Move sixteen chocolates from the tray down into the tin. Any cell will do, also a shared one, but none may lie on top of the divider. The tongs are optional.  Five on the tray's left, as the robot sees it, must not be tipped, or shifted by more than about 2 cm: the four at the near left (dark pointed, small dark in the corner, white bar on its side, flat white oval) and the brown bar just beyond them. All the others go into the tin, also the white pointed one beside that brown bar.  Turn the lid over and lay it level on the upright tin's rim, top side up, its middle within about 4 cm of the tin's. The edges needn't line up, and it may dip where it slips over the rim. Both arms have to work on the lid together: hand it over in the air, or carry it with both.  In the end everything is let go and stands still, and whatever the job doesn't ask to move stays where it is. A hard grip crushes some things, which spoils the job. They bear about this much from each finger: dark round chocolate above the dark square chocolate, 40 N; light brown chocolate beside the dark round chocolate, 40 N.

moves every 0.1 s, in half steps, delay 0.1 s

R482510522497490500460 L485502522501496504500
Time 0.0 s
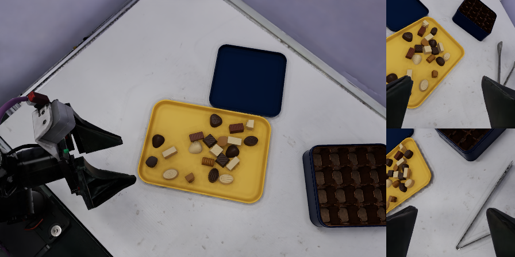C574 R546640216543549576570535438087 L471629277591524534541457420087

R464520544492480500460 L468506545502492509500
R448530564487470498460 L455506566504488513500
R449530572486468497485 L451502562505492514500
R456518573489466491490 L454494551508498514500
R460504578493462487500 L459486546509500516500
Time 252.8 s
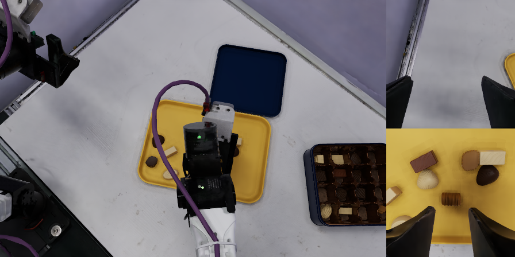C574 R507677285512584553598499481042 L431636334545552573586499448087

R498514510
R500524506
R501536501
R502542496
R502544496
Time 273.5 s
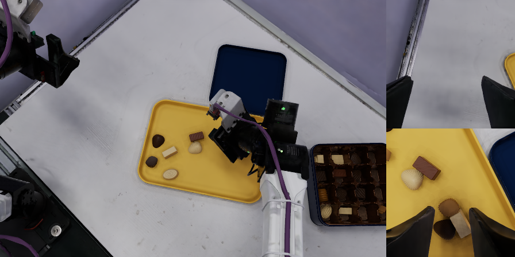C574 R516680299443568546563500577043 L431636334545552573586499448087

R486490499503494506500
R489490500501496504500
R492492500
R494492500
R494492500
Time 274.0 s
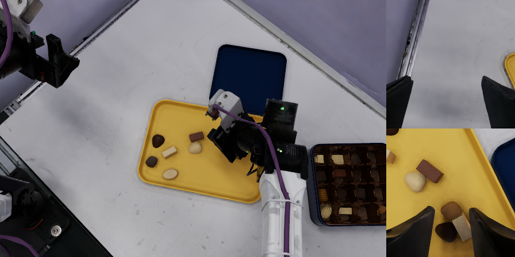C574 R515680299441567546562500578043 L431636334545552573586499448087

R496498501
R496502501
R494508503
R494512503
R494518503
R494524500
R493528498
R494528497
R494524500
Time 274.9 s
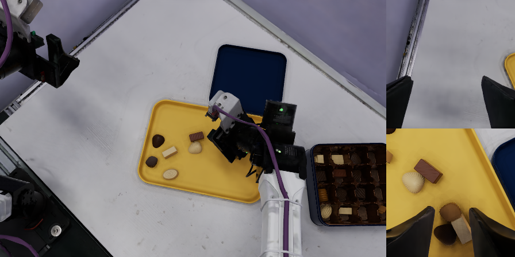C574 R515682300441566546562500578043 L431636334545552573586499448087

R494522500
R496518501
R494518500
R494516500
R494514500
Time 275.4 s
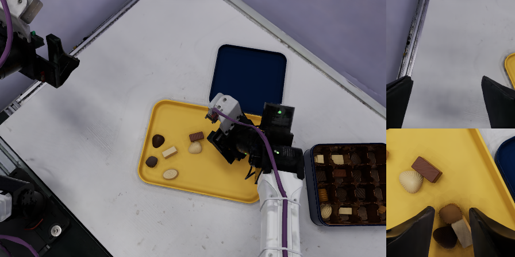C574 R515684300441566546562500578043 L431636334545552573586499448087

R494514500
R496512498
R494510497
R494508497
R494508497
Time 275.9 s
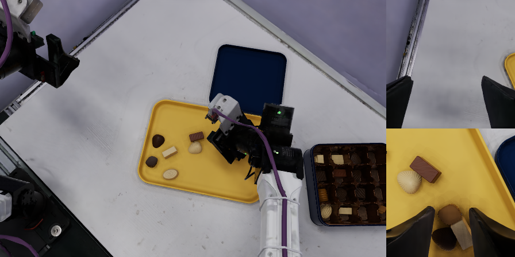C574 R515685300441566546562500578043 L431636334545552573586499448087

R494508497
R496506498
R494506497
R496506498
R496506498
R496506498
R494506497
R496506498
R496506498
R496506498
R496506498
R496504498
R496504498
R496504498
R496504498
R496504498
R496504498
R497504500
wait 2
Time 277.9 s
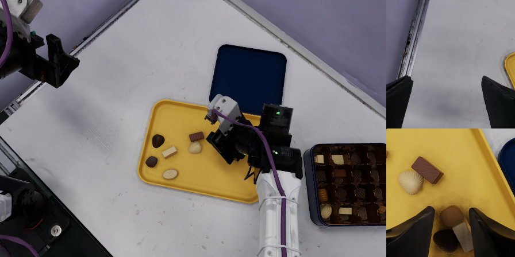C574 R514686300440566546562501579043 L431636334545552573586499448087

hold
R500498500501500501479
R500498500501500501479
R500498500500500500484
R501498499500500500493
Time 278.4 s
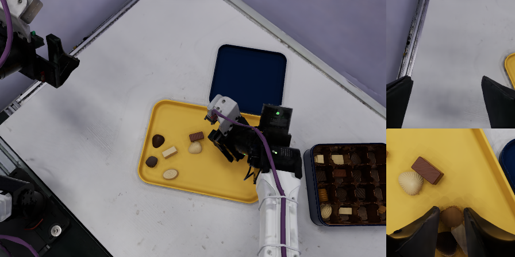C574 R514686300440566546561501579030 L431636334545552573586499448087

R501498499500500500493
R501498499500500500493
R501470499
R501440499
R503412500500504500490
R504390502503508500490
R513384496501518501490
